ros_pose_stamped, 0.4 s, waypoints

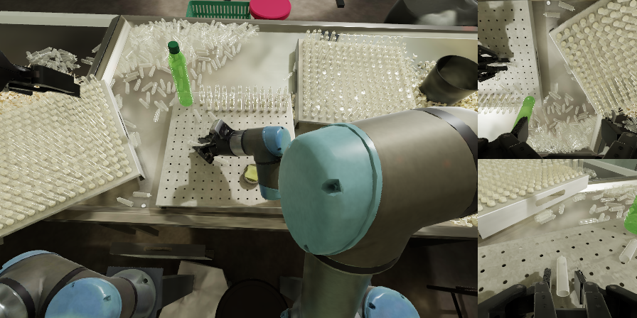R 460 140 72, 28 77 -58, 94 -34 0, 31. L 380 357 411, 48 -2 -88, 1 100 -2, 88. Camera 86 2 747, 43 1 -90, 3 -100 1
right_pose: {position: {x: 0.4596, y: 0.1401, z: 0.0719}, orientation: {x: -0.728, y: -0.510, z: -0.375, w: 0.263}}
right_gripper: {position: 0.0307}
left_pose: {position: {x: 0.3800, y: 0.3570, z: 0.4109}, orientation: {x: 0.005, y: 0.969, z: -0.009, w: 0.246}}
left_gripper: {position: 0.0875}

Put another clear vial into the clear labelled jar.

right_pose: {position: {x: 0.4599, y: 0.1407, z: 0.0712}, orientation: {x: -0.728, y: -0.510, z: -0.375, w: 0.263}}
right_gripper: {position: 0.0000}
